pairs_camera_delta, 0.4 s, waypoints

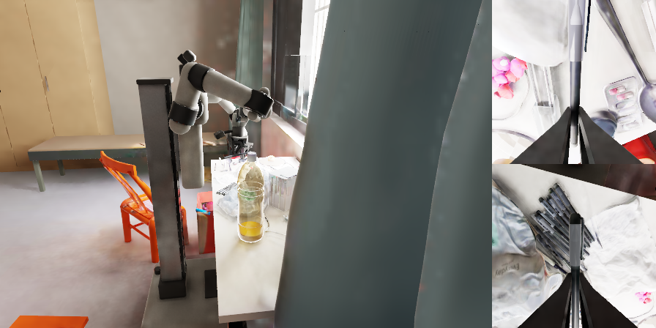R -51 -49 1405, -12 94 31, -35 -33 87, 7. L -19 -36 1743, -1 94 33, -87 -17 47, 7. Camera 614, 0 -94 -34

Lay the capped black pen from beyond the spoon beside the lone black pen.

R: position x=+68 y=-46 z=-101 rotation rx=-0.9 ry=+24.3 rz=+4.9 grip=-7 | L: position x=+7 y=-55 z=-39 rotation rx=-4.7 ry=-2.4 rz=+0.9 grip=-7
